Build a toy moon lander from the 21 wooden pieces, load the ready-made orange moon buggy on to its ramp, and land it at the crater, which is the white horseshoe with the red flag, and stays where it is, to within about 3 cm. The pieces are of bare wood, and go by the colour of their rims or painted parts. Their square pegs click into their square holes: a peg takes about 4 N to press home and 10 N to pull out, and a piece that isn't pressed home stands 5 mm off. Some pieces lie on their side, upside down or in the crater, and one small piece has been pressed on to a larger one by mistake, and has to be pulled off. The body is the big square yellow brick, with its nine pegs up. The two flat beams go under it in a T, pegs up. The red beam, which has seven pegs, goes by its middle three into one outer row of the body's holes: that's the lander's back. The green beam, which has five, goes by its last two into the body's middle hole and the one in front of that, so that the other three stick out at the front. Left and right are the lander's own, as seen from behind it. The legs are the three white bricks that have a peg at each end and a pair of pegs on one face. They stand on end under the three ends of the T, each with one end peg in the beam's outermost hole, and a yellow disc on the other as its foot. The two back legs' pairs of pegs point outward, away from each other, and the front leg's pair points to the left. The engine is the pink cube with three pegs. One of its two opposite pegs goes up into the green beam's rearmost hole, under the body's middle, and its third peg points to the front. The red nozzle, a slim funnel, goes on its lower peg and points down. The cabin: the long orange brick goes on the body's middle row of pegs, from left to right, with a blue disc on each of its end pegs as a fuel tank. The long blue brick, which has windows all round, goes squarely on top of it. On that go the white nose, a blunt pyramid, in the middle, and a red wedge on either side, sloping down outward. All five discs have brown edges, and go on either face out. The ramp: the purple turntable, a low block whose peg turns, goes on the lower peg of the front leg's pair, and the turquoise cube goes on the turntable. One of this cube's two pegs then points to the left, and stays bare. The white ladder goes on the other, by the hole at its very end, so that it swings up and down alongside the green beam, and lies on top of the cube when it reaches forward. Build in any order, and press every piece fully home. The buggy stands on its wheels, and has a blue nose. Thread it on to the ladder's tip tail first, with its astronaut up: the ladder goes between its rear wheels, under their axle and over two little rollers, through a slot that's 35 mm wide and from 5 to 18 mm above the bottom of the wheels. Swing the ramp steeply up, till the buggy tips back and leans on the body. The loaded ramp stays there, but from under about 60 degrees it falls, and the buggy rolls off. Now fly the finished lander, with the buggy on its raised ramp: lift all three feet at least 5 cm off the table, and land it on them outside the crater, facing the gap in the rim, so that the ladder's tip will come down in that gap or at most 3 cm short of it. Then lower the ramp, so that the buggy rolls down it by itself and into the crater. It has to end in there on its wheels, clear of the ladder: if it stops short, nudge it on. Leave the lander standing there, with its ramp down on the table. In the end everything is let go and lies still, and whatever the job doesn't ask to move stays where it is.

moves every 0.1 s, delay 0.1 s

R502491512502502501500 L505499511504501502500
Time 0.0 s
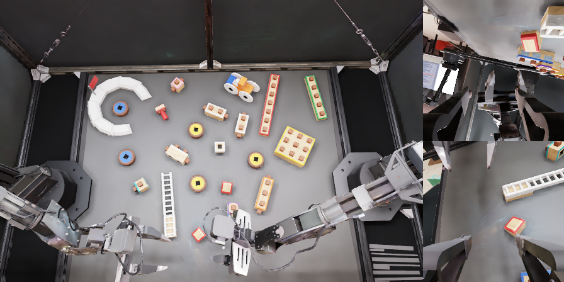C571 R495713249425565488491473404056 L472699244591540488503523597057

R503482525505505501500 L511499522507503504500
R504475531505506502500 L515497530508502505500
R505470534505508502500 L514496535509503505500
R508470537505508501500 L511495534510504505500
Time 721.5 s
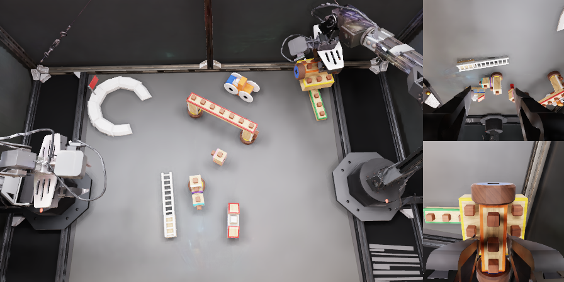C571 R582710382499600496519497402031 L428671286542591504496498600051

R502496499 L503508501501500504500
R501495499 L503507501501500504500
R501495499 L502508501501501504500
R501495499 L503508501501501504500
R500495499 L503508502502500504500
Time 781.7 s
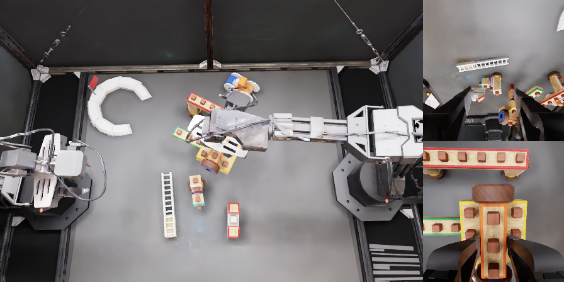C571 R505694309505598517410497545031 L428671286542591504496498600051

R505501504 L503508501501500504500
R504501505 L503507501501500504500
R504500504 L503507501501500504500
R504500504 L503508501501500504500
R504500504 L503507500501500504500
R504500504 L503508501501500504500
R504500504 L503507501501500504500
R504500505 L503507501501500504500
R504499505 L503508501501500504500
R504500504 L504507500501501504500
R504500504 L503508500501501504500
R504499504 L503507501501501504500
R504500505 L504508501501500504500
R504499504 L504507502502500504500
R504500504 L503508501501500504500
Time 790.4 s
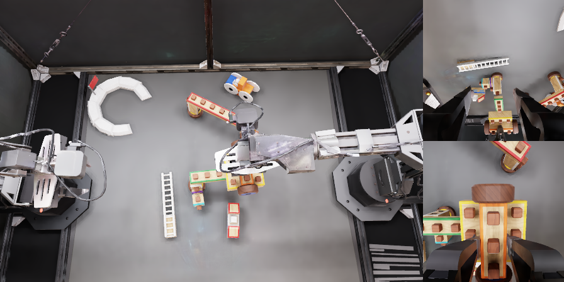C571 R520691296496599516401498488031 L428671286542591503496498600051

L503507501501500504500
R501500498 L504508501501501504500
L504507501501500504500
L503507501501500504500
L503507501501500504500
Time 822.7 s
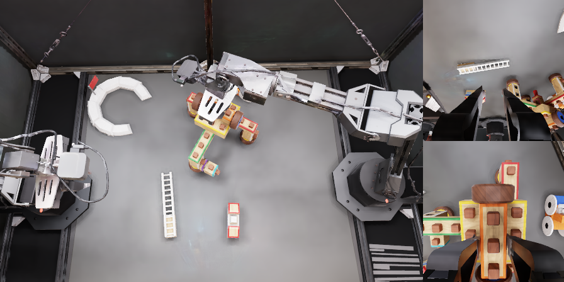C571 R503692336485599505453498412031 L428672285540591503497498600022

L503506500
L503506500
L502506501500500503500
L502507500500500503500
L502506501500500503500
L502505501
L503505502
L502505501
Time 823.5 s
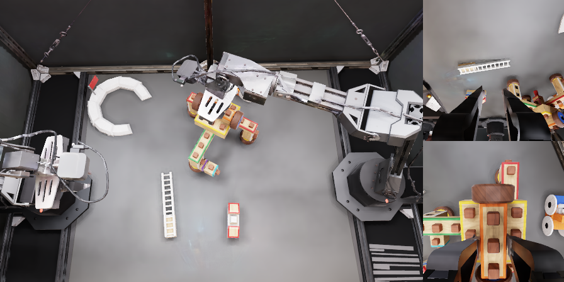C571 R503692336485599505453498412031 L428672285540591503497498600022

L503506501
R499497500 L503506501
R499494498501500502490 L503506502
R499499499 L503506501
R499502499 L502505501
R500502498 L503506501
R500503498 L503506501
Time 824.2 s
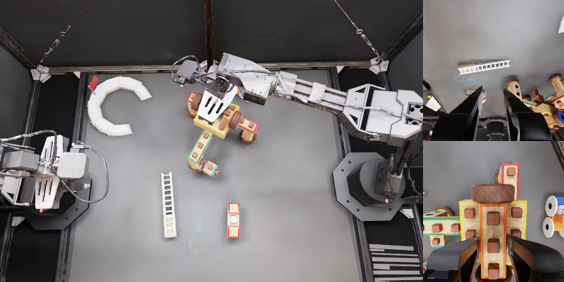C571 R502692337484599506453497412031 L428672285540591503497498600022

R501504499 L502506501501500503500
R501505499 L503505501
R501505499500500500490 L503506502
R500501498 L503505500
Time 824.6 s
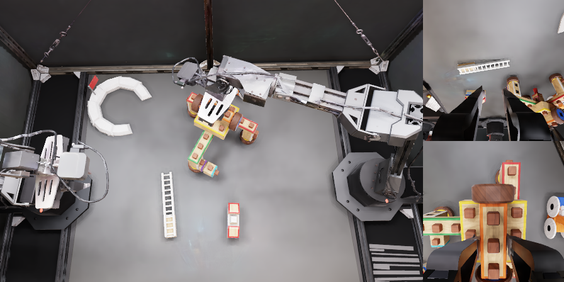C571 R502694337484598506453497412031 L428672285540591503497498600022

R501502498 L503506501
R501502498 L503505500
R501502498 L503506501
R500502498 L502506501500500503500
R501503498 L503506500500500503500
L502506500500500503500
R501502498 L502506501501500503500
R500502499 L502505501
R500502498 L502506501
R500502498 L503505501
R501502498 L503505501
R501502499 L502506500500500503500
R501502498 L503506501
R500502498 L502506500
R501502499 L503505500
R501502498 L503506501501500503500
R501502499 L503505501
R501503499 L502506501
R501503498 L502506500500500503500
R501502498 L503505500
R501502498 L503506500
R500502498 L502506501
R500503498 L503505501
R501502499 L503505500
R501503499 L503506501
R500502498 L503505501
R501502499 L503505501
R501502497 L502506500
R501502499 L502506501501500503500
L503505501
R501503498 L503507501500500503500
R500502498 L503506501501499503500
R500502498 L502506501501499503500
R501502499 L502506501
R501503498 L503506500
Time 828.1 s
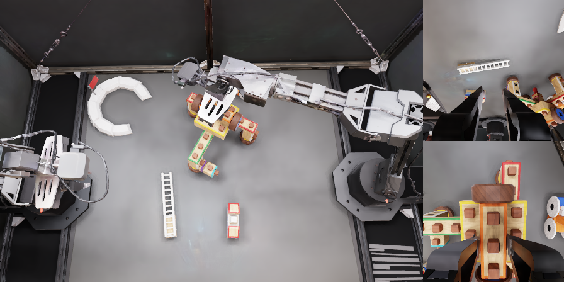C571 R502694336483598506453497412031 L428672285540591503497498600022

R501502498 L503506500500500503500
R500502498 L503506500500500503500
R500502499 L503506500
R501502497 L503506500
R498492499 L503506500
R497482500501500501490 L503506500
R498480499 L502506501
R499486498 L502505500
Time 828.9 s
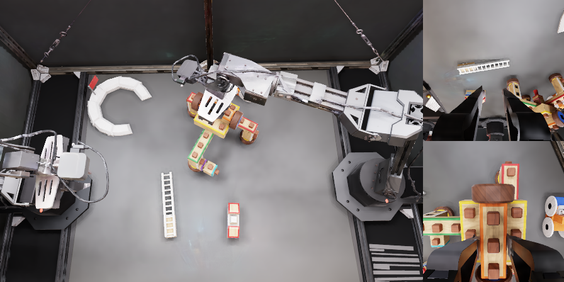C571 R502691337484598506453498412031 L428672285540591503497498600022

R498490497 L503505500
R498494498 L503505500
R499495498 L502505501
R498496498 L502506500500500503500
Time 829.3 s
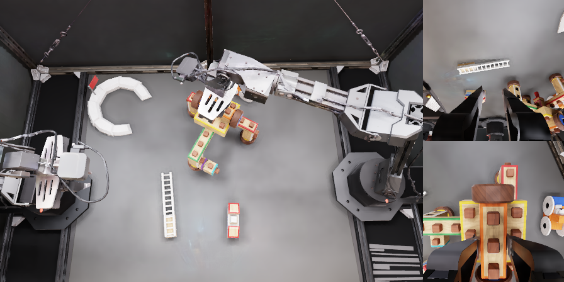C571 R502689337484598506453498412031 L428672285540591503497498600022

R498495498 L502505500
R498495497 L502505501
R498496497 L502506501500500503500
R498496498 L502505501
R498496498 L502505501500500503500
R498496499 L502504501
R498495498 L502505501
R498496499 L502504501
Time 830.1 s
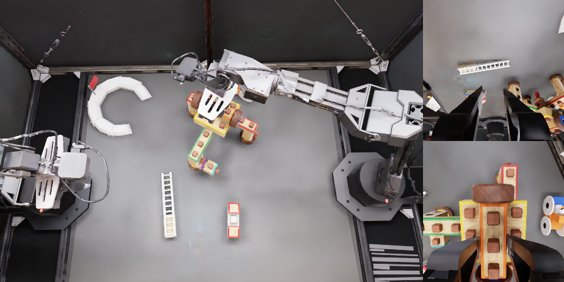C571 R502689337484598506453498412031 L428672285540591503497498600022

R497496498 L502504501
R498496499 L502504501
R498496497 L502504501
R498497498 L502505501
R498497498 L502505501
R500500498500500500490 L502505500
R500502497 L502504501
R501504498499500500490 L502504501
R501505497 L502504500
R502506498 L502504501
R501506498 L502504501
R502506499 L502504501
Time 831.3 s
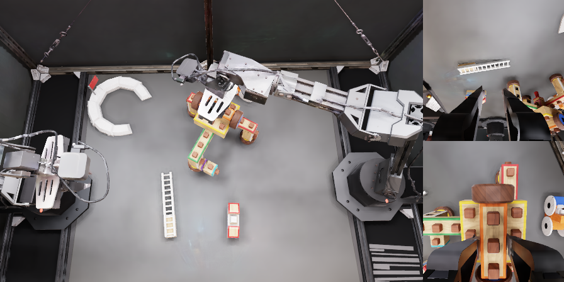C571 R502691336484599506453497412031 L428672285540592503497498600022

R501503499 L502505501
L502504501
L501502500
L501502501
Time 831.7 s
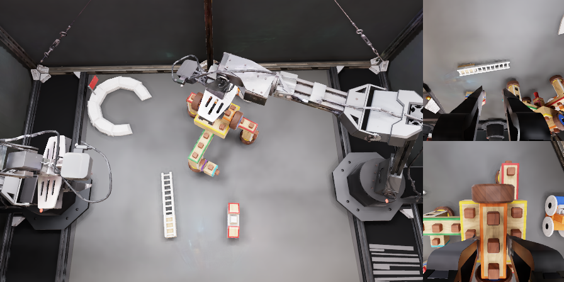C571 R502691336484599506453497412031 L428673285539592503497498600022

L501502500
hold
R500498499 L501502500
R500498499
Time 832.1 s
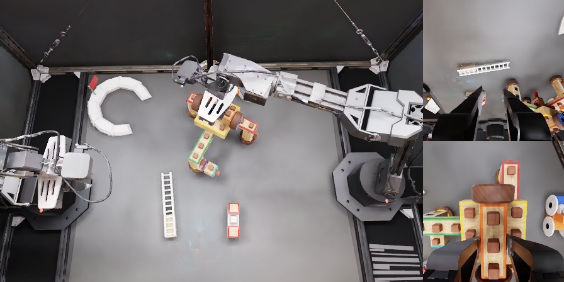C571 R503692336484599505453497412031 L428673285539592503497498600022

R501498500
R500498500
hold
R500497500
hold
R500498500
R501498500
R500497500
R500498499
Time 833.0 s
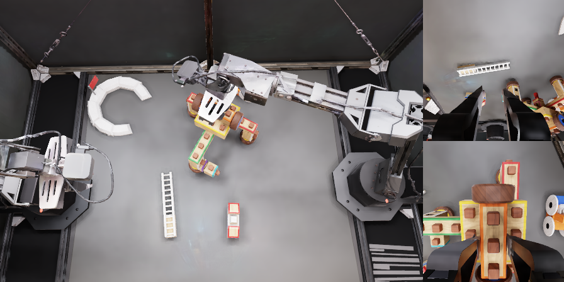C571 R503692336484599505453497412031 L429674285538592503497498600022

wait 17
R499500501
R499502501500500499490
R497501501
R496502501
R496502502
R496504501
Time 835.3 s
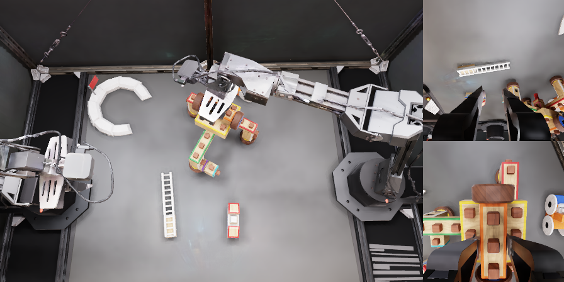C571 R503691336484599505453497412031 L429674285538592503497498600022

R497505501
R497505501
R497505501
R497505501
R497505502
R497505501
R497506501
R497506501
R497506501
R498505501
R497506501
R498504501
R498504500
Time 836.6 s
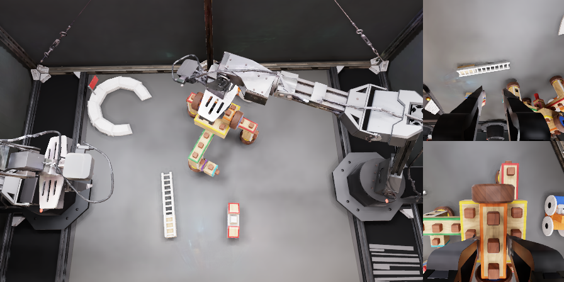C571 R503691336484599506453497412031 L429674285538592503497498600022

R498505500
R499505501
R498505500
R498504499
R498504500
R498502500
hold
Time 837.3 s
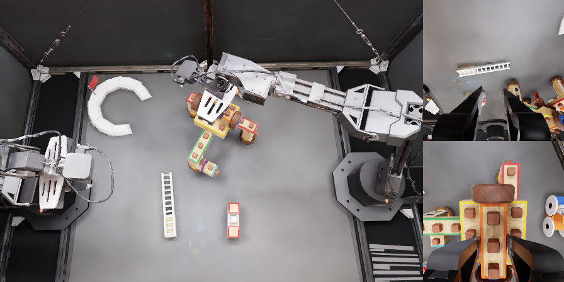C571 R502692336484599505453497412031 L429674285538592503497498600022

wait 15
R503498499
R505498497
R506498498
R505496498
R505494499
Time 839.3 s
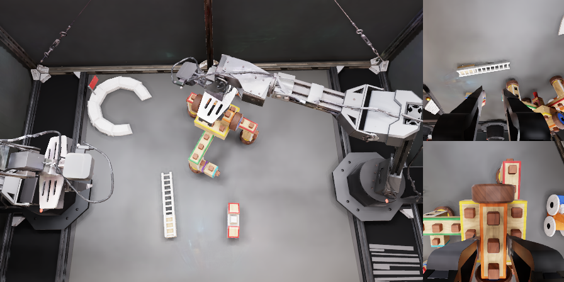C571 R503693336485599505453498412031 L429674285538592503497498600022

R504494498
R504494498
R503494500
R503494500
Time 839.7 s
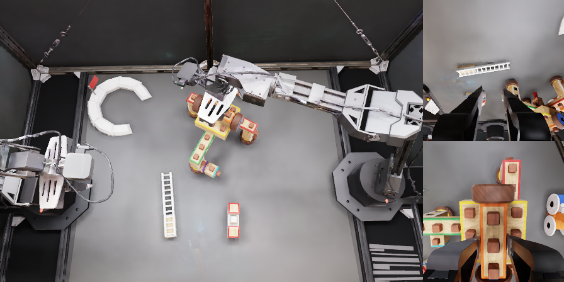C571 R503693336485599505453498412031 L429674285538592503497498600022

R504493500
R503494499
R503493500
R504495499
R504494500
R503493500
R503493500
R503494499
R504494499
R503494499
R504494500
R503494499
R503494500
R503493500
R503494499
R503494499
R502488500
R501482500
R501483500
R500488500
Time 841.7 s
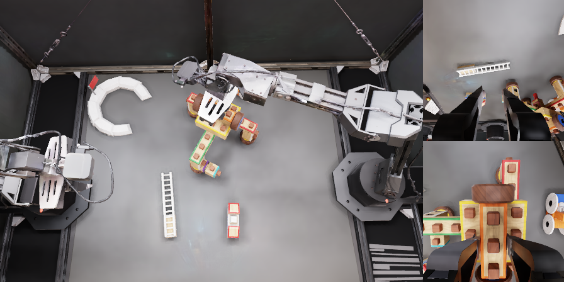C571 R503691336486599505453498412031 L429674285538592503497498600022

R501493500
R501492500
R501494500
R501493501
R501493501
R501494501
R500494500
R501494500
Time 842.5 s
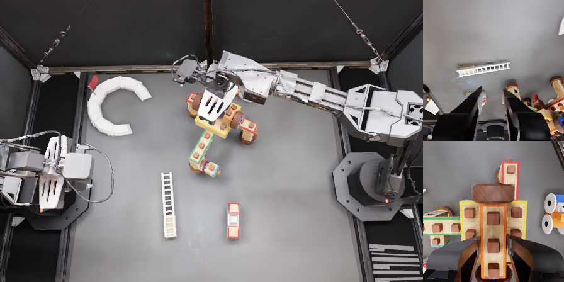C571 R503690336485599505453498412031 L429674285538592503497498600022

R501496500
R501496500
R501497501
R501496500
R501497500
R501497500
R501497500
R501498500
R501496500
R501496501
R501497500
R501497500
R501499500
R502500502
R501504501
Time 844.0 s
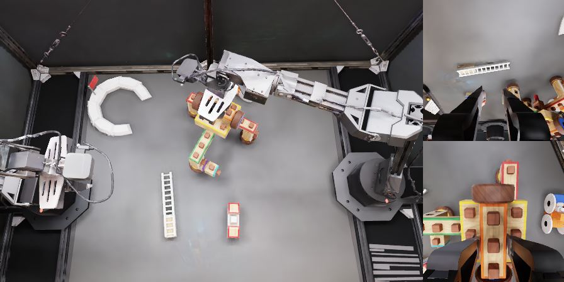C571 R503689336485599505453498412031 L429674285538592503497498600022

R502506500
R502509500
R502508500
R503506500
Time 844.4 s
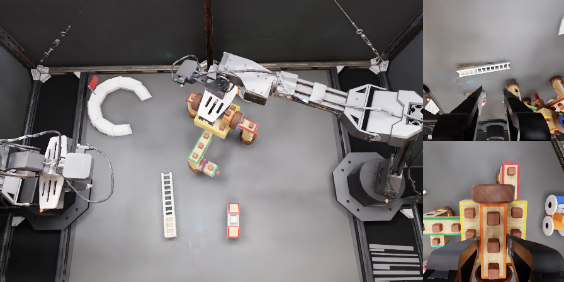C571 R503691336484599505453497412031 L429674285538592503497498600022

R503504500
R503502499
R503502500
R503500501
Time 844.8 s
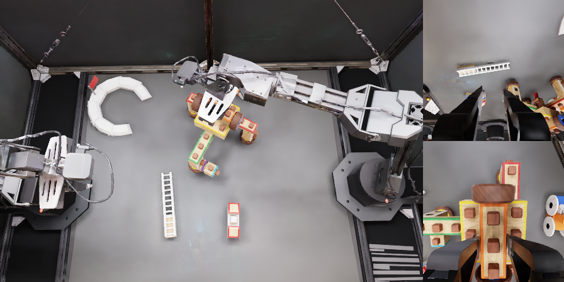C571 R503692336484599505453497412031 L429674285538592503497498600022

R503501500
R503501501
R503501500
R503501500
R504501500
R503501499
R503501500
R503501500
R503501500
R503503500
R503505500
R503506501
R503505500
R504506501
R504507501
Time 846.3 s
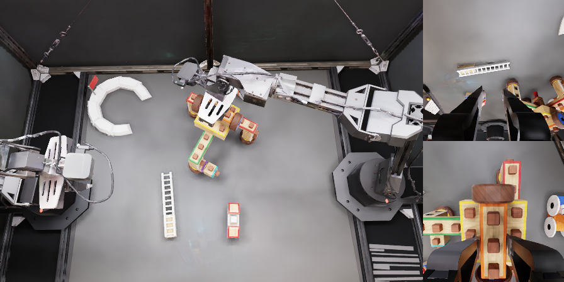C571 R503694336484599505453497412031 L429674285538592503497498600022

R504507501
R504507501
R504507500
R504503501
